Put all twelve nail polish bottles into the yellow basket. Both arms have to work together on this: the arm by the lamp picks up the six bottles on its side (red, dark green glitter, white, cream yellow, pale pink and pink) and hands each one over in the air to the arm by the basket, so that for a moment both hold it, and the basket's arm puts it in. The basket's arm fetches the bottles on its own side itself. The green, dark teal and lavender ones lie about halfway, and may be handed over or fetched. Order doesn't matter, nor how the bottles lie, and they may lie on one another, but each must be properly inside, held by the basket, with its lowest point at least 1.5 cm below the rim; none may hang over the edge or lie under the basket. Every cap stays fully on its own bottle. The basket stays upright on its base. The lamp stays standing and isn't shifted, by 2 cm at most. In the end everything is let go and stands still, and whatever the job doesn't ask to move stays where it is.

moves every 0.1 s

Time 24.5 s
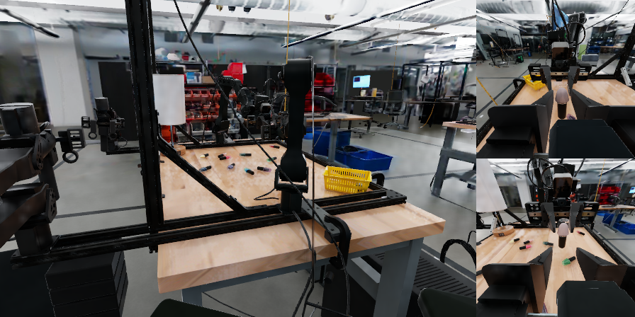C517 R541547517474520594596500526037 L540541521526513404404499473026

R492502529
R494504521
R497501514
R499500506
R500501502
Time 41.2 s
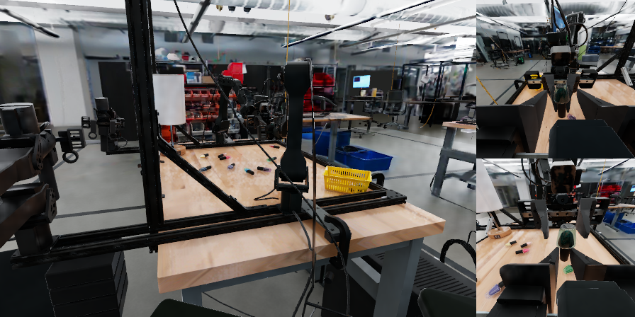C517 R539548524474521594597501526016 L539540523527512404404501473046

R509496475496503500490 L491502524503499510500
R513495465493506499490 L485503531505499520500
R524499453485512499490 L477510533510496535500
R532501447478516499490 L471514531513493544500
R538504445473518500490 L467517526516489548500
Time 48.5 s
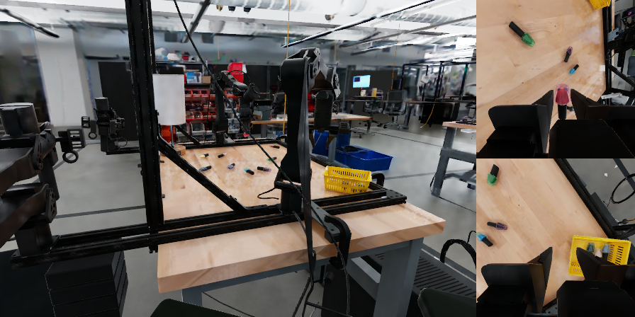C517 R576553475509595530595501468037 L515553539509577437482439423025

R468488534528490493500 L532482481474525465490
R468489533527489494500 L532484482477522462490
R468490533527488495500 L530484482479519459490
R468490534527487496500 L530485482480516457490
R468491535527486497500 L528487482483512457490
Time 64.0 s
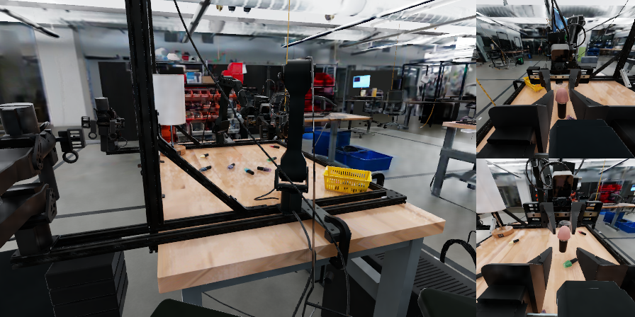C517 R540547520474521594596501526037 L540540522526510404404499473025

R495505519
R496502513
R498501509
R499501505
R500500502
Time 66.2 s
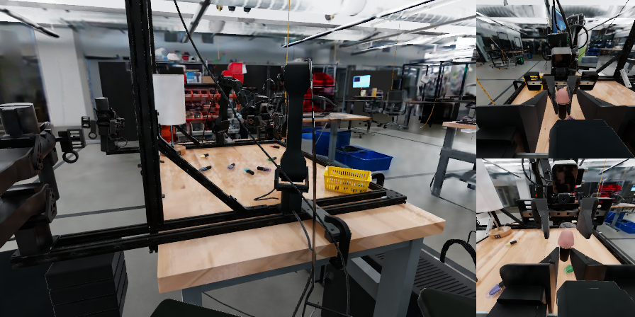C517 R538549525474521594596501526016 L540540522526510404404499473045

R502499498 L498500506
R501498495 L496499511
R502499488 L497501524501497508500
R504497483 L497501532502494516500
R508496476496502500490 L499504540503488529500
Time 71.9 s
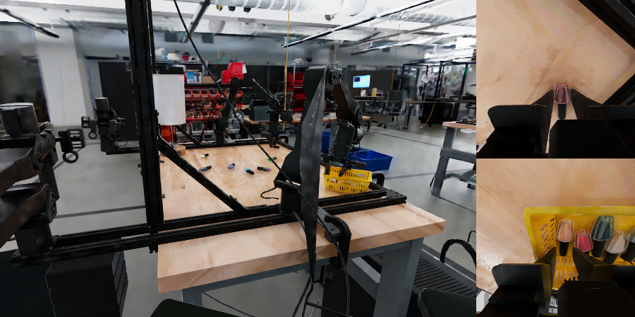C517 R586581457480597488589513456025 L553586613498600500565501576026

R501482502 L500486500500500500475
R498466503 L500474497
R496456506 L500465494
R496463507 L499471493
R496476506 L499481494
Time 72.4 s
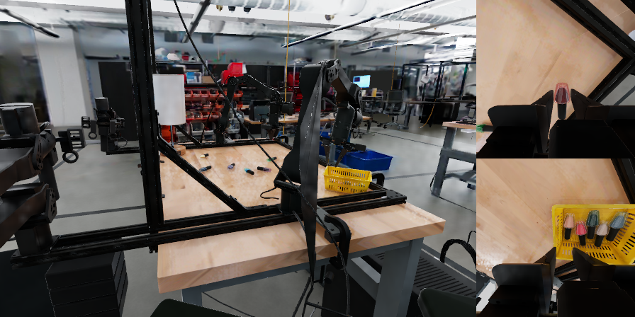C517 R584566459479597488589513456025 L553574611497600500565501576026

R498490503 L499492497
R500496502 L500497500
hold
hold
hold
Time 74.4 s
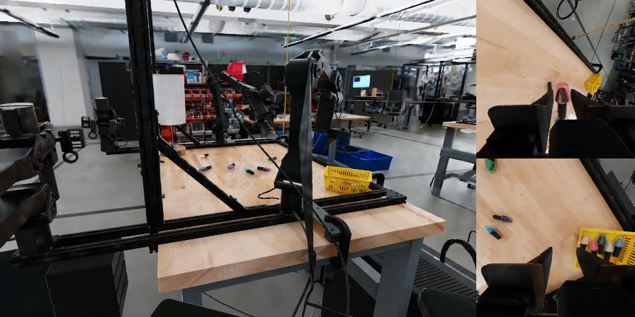C517 R574556473495598519594511467037 L546552566544573448545431443025

R475487529524493491500 L491488463502535467490
R476487530526492491500 L491487461501533465490
R475489529526491492500 L491490462501532465490
R476490529526491493500 L491490463501530463490
R475491529525490494500 L492489463500529461490
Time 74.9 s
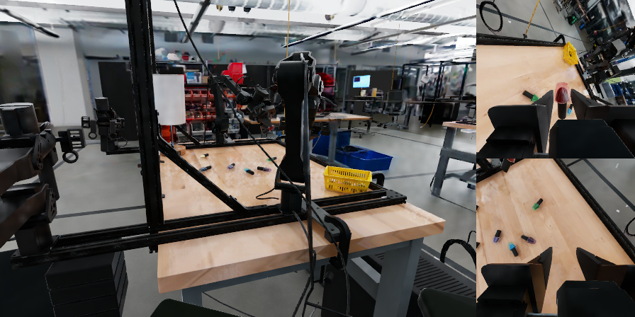C517 R561550487501580560598510485037 L542547546544547424464431437025

R476492529525489496500 L492490463499527460490
R476491530526488496500 L493490463498525459490
R476493530526488496500 L493490464498522459490
R476492531526488496500 L493489465497520460490
R477494532525487497500 L496491471496515467490
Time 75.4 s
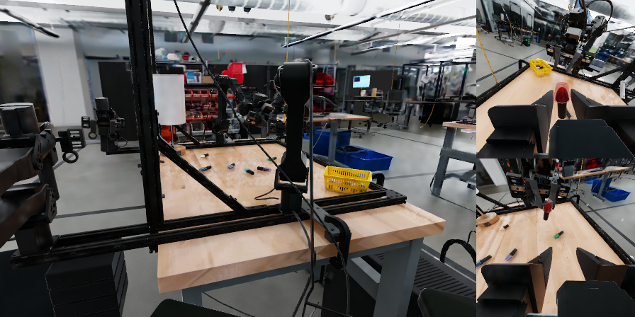C517 R549547502489546588599506509037 L540543528532520407409477464025

R477496533524487498500 L497492476496512473490
R481499533520489499500 L500495484498507483490
R484499533517490499500 L501495488499503490490
R488503529509494499500 L500497493499501496490
R491504527504498499500 L500498498
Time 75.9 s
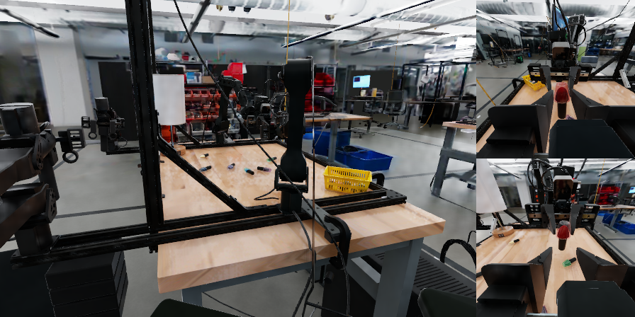C517 R540547518475520595597500526037 L540541522526511404404497473025

R494504522
R496504519
R498502513
R497503508
R500500503
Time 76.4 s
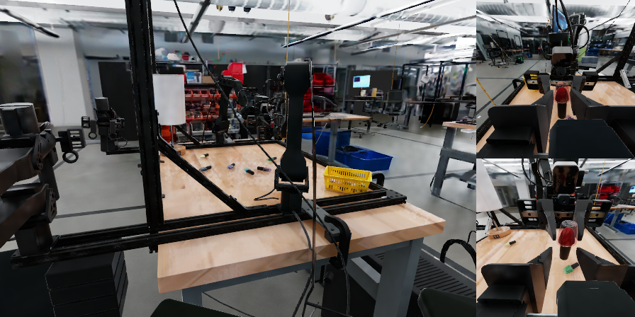C517 R539549525475520595597500526037 L540540522526511404404497473025

hold
hold
hold
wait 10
R499499500500499500462
R501499501499500500462
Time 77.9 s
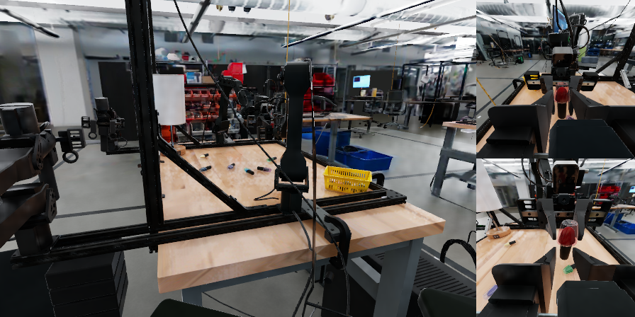C517 R539549525475520595597500526020 L540540522526511404404497473025

R502497501500500500475
R501499501500500500485
R501500500500500500485
R500499501500500500485
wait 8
L500501500500500500521
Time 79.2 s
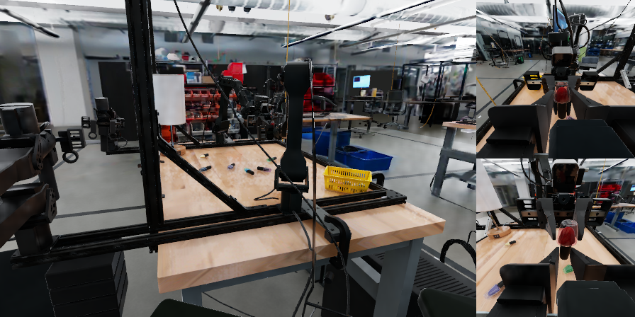C517 R539549525475521594597501526016 L540540522527511404404498473026

L500502500501500500521
L501500500500500500518
hold
R502501494 L501497505
R502498488 L499499511
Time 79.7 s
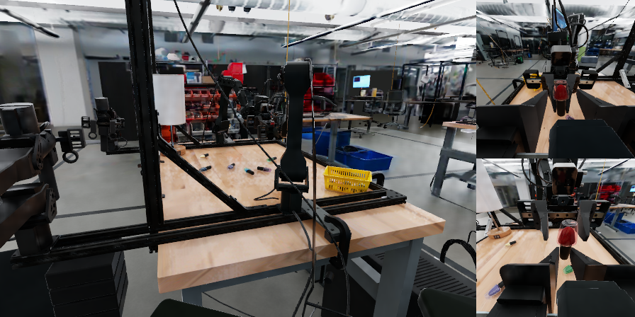C517 R539548524475521595597500526016 L539540523526511404404498474045

R507498476497503500490 L491501521503502502500
R512497466494506499490 L485503530506502503500
R523501455486512499490 L470504534514506505500
R531502448481516498490 L458511534520509506500
R537504446477518498490 L449516530525511506500
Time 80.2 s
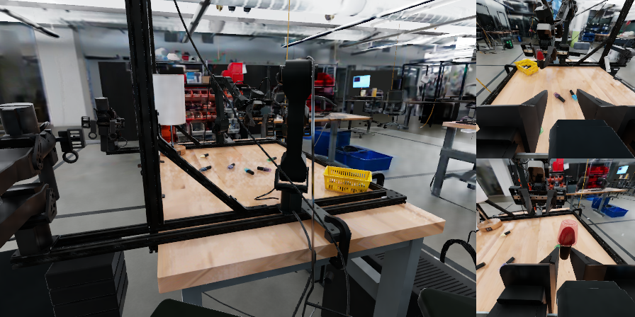C517 R550547504492540591600501509016 L525543537514533407402494483045

R538507446475518498490 L446517526526512504500
R539507447474518500490 L445516523526513501500
R540508447473518500490 L444519521527513500500
R541509449472517502490 L444520519528514498500
R541510450472515502490 L446520518527515496500
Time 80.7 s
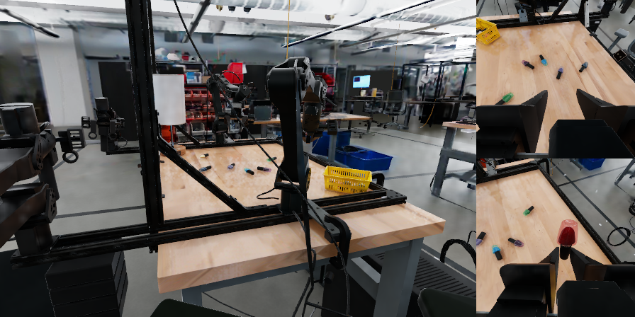C517 R571549479517576562598496479016 L496551546493572431400494504045

R542511450472514504490 L446521516527517493500
R542512450471514506490 L446522515527518492500
R541514451470513509490 L449523514526518490500
R541515453470511510490 L450524513525519489500
R538518455472509512490 L455525511524519489500
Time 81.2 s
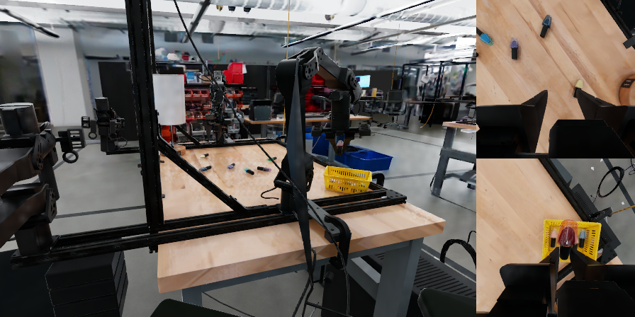C517 R592555456514598513592492462015 L469563552489596474407499536045

R536519458473508514490 L458525510523519488500
R528520467478507513490 L470523507518516489500
R521519476482505512490 L478521504514513491500
R511516487489503508490 L490517502509507494500
R505512493494501504490 L496512500504504497500
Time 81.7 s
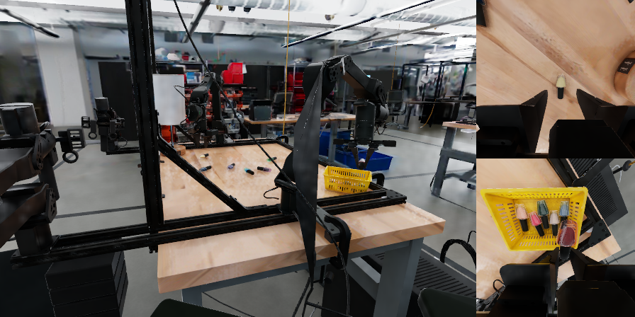C517 R603564443497598481590495456015 L456573555500600502417499555045

R501507498 L500506499
R501503499
hold
L502501501
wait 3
R501509500 L500509501500502500500
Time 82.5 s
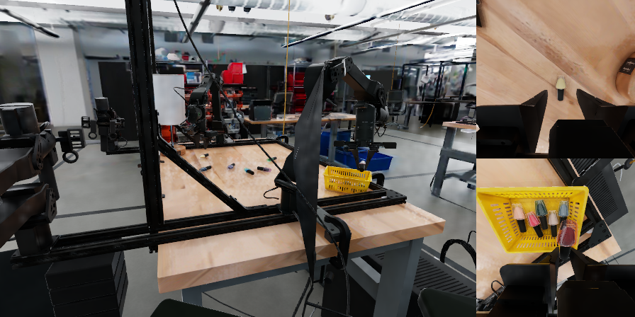C517 R604566443497598480590494456015 L456574555500600502417499556045

R502519500500500502490 L500519501500504500500
R502525500 L500527502500503500500
R501526500 L500529502
R500519500 L500521501
R501513500 L501513499
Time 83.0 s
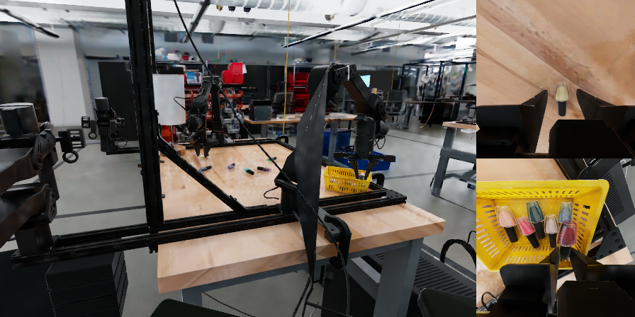C517 R605576443496598480590495456015 L456585555500600502420499559045

R500506500 L501506500
R499502500
hold
hold
R501500500500500500514 L500500500500501500460
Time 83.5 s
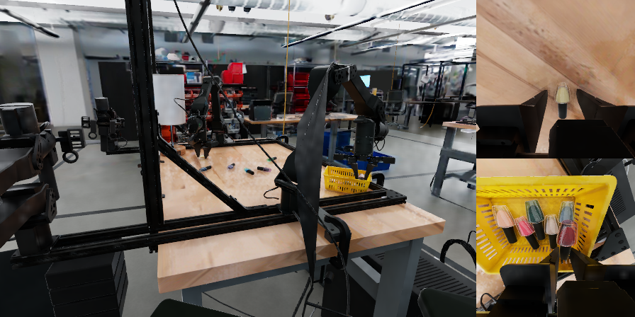C517 R604577443495598479590495456016 L456586555500600502419499559039

R500500500500499500509 L500500501501501500460
R501500500500500500507 L500500499500500499468
L500501500500500500475
R500493500 L500493499500500500475
R500486500 L501486500500500500475
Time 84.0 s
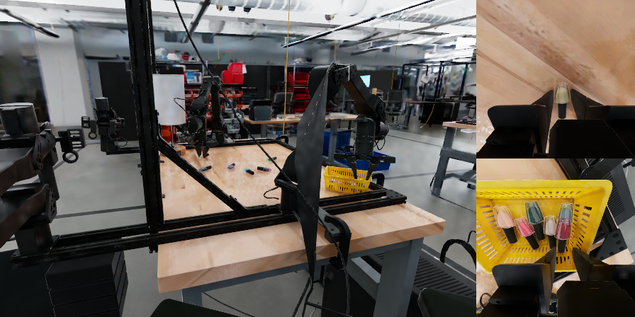C517 R605576443495598480590495457024 L456585555501600502420499560026

R498475503 L503474497
R496466506 L506465496
R495472507 L507470496
R496482505 L506481497
R498492503 L503492499
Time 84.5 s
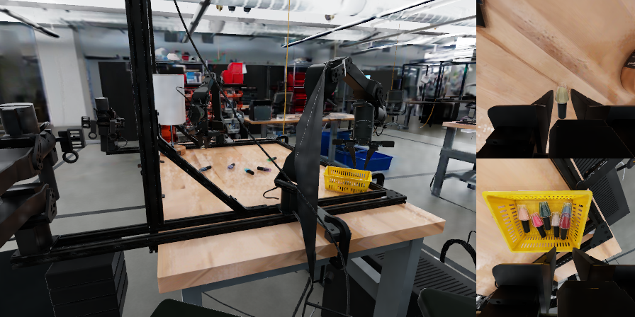C517 R603564445495598479590495457024 L459573554501600503420499559026

R499497501 L501497499
hold
hold
hold
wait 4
R498498502501500499514 L503496499499498501490
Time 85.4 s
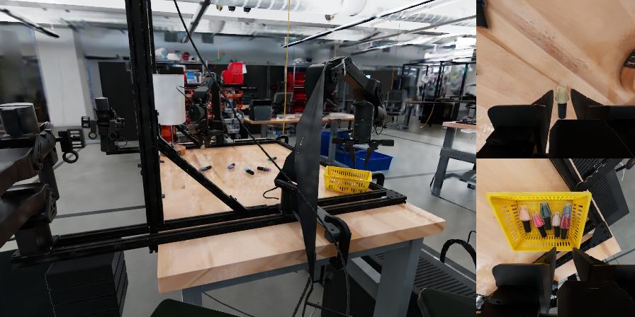C517 R603563445495598480590495457026 L459572554500600502419499559026

R496496507503499498514 L507491497497497502490
R491492513505499496509 L516485493492493504490
R486490517507498495500 L524480491489489506490
R478487525513497492500 L536476486483484509490
R474485531517496490500 L545475483479481511490
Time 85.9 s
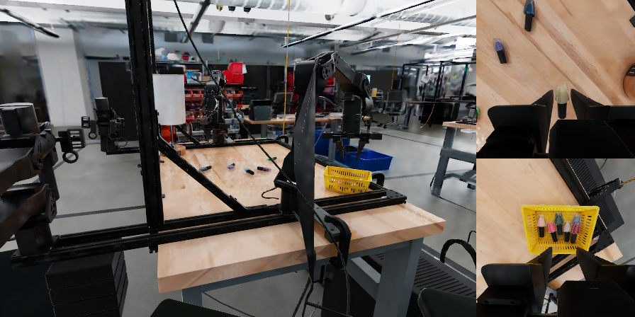C517 R595559454505600494591493459037 L471563550493598482410501543026

R469485536521494489500 L551476481475480511490
R467485539523493489500 L554477480474480511490
R465487539525492491500 L555479479472481509490
R465487540526491492500 L556480479472481508490
R465488539527489493500 L555480479471482506490
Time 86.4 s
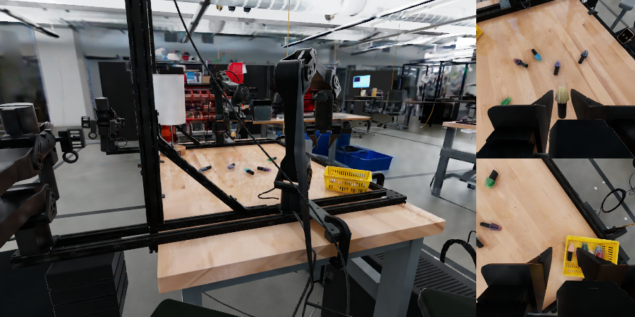C517 R578552472518591537595494469037 L499553540494577436400500509026

R466488539527488494500 L557481478471483505490
R466490539527487495500 L557482477470484502490
R465491539527487497500 L557482477470485501490
R465491539527485498500 L554483476471487499490
R465491539526484498500 L552482475472488496490
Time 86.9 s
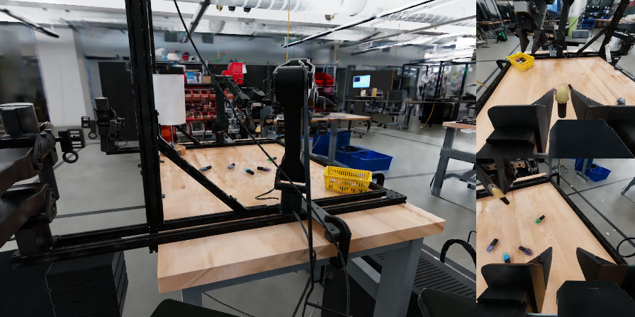C517 R560548491507563577600500491037 L528545530515535408402498483026

R466493539525483499500 L541487478478490495490
R466495540525482500500 L531489480482492495490
R469496541524482501500 L518492484489496497490
R470498542522481502500 L510493489494498498490
R477499540516486501500 L503496494
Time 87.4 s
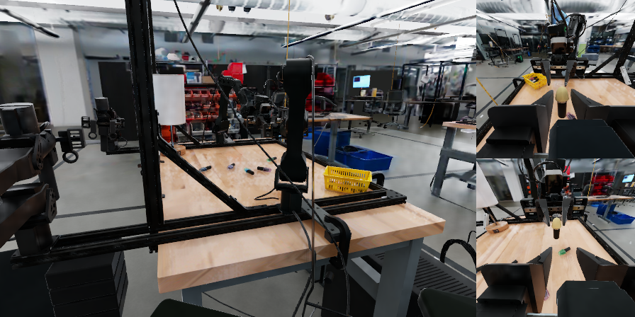C517 R544546511479527594598501521037 L539541522526513404403500474026

R484502537511491501500 L501500498
R490502532506496500500
R495504527
R497503519
R498503513
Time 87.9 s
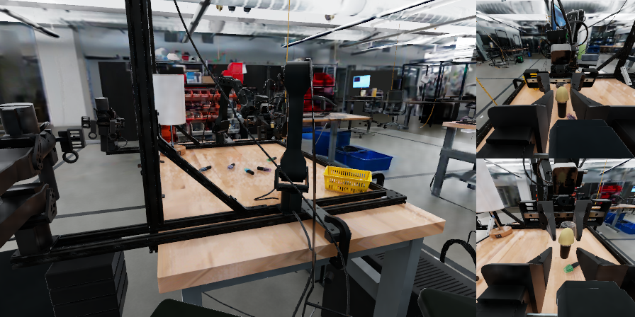C517 R539548524474520594596500527037 L539541522526513404404500474026

R500501505
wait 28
L499498499
hold
hold
hold
hold
hold
hold
hold
R501502500
hold
R501499500500500500462
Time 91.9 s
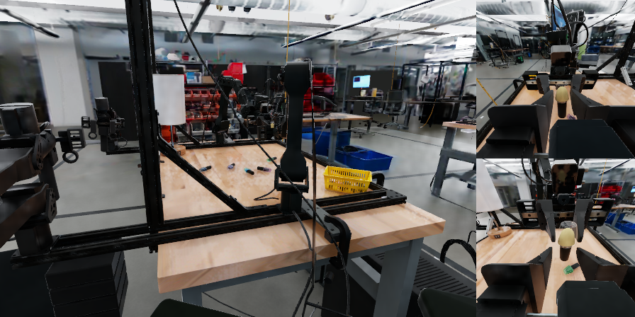C517 R539548525474520594596500527031 L540541521526513404404500474026

R501498500500500500462
R501499500500500500475
R501499500500500500485
R500498500501500500485
R500499500501501500485
hold
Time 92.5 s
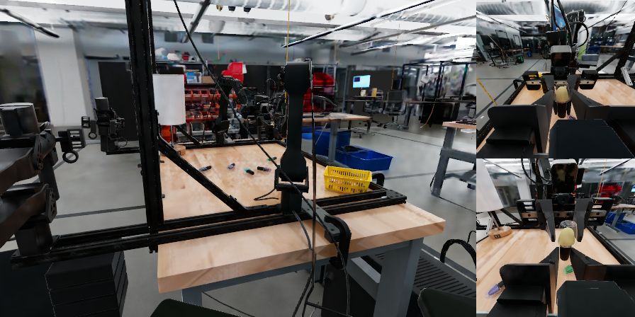C517 R539549525474520594596500527016 L540541521526513404404500473026

hold
hold
hold
hold
R500498500
hold
R500498501
hold
hold
hold
R499498500
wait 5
L500500500500500500521
L500499500500500500521
L500500501500500500518
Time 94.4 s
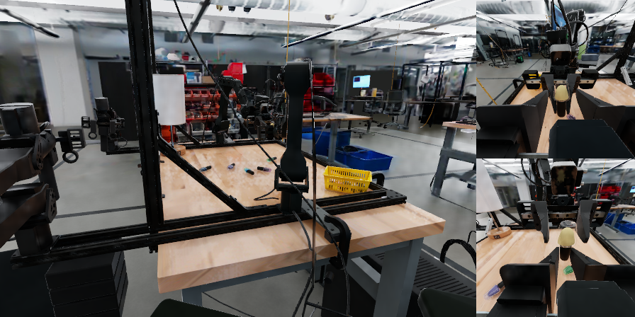C517 R539548525474520595597500526016 L539541521526513404404500474044

hold
R501500495 L500498502
R502498490 L500498504
R508498477496502500490 L499498510
R513497466493505499490 L498498514
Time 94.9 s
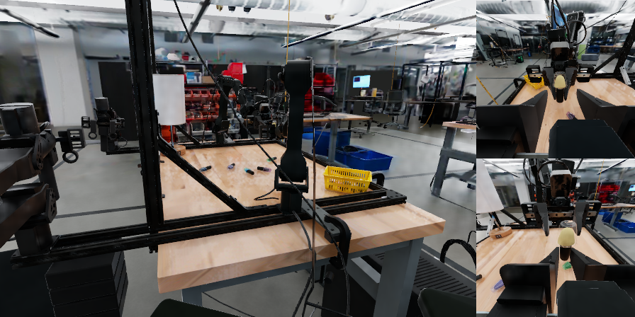C517 R541547519476523594597501524016 L539541524526513404404500473045

R522499455486510499490 L496496520
R530502450480515498490 L492497524
R536504448476518499490 L488495530502500500500
R539506448474518499490 L485495533503500500500
R540506449473517500490 L481496535504500501500
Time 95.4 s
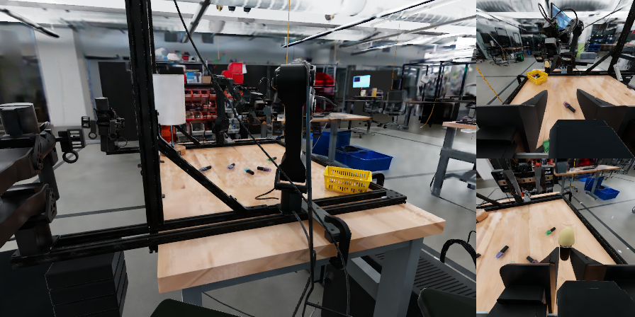C517 R558548495501557582600502498016 L533539538526516405404500473045

R540508450472517501490 L477495535503500501500
R541510451471516503490 L474495535504500501500
R541509452471515504490 L472495534504500501500
R541512452469513506490 L472495532504500501500
R541513453470512507490 L472495532503500501500
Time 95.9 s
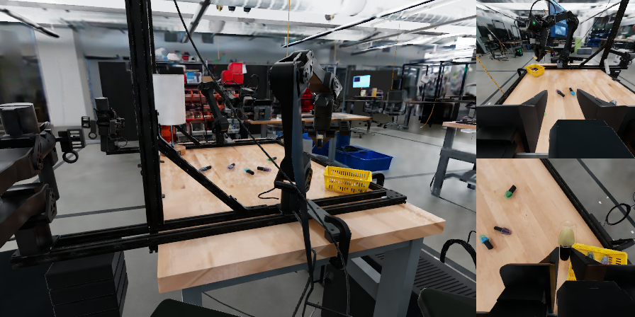C517 R579552471514590541596498472016 L518536554526522406404499473045

R541516453470511510490 L474496529503500501500
R540518455469510512490 L476496527503500500500
R537520459471508514490 L480497523
R534523462473507515490 L484497520501499500500
R524526473479505513490 L488498516
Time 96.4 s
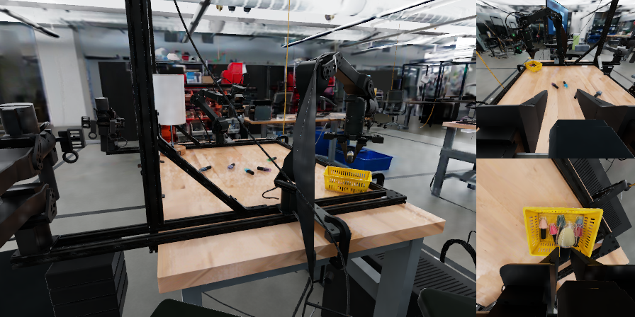C517 R598562451496600492591500459016 L507534566526526407404499473045

R515529483485504511490 L490498513
R506530493493502505490 L494497508
R502530497 L496498506
R500524500 L498498503
R500516500 L499498501
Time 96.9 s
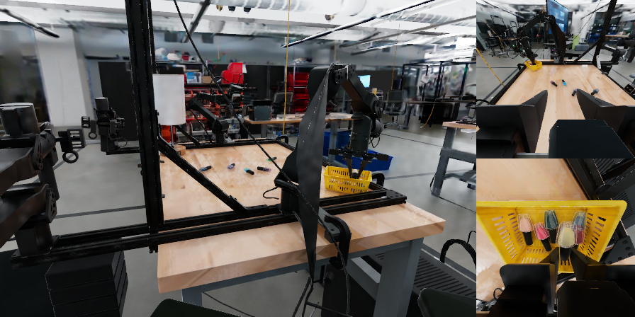C517 R601575449490598483590501457016 L505534569526526407404499473045

R500508500
R500503500
L501498500
hold
R500500500500500500514
R501500499500500500509
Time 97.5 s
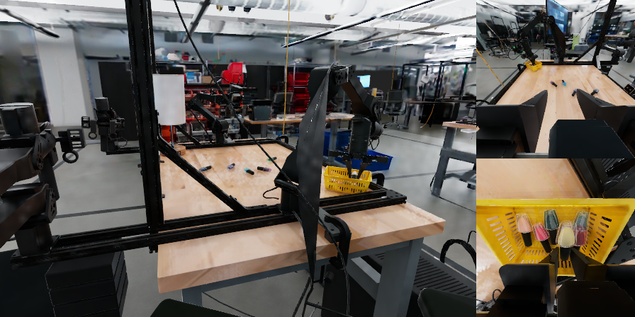C517 R601577448490598483590502457020 L505534569526526407404499473045

R500500500500500501507
L501498500
R499495500
R500488501
R499479502500499500500
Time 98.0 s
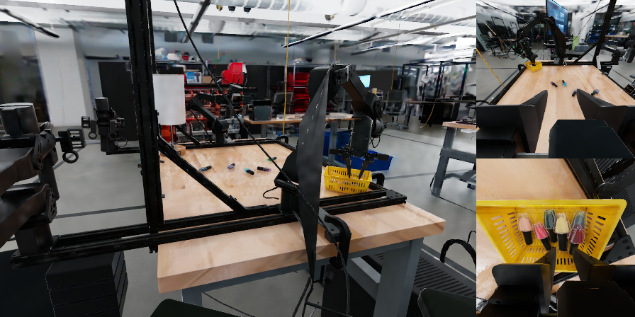C517 R601574449490598483590502457025 L505533569526525407404500473045

R499472502500498499500
R487473511501490499500
R476477519502484500500
R462483531503477500500
R454487538504474500500
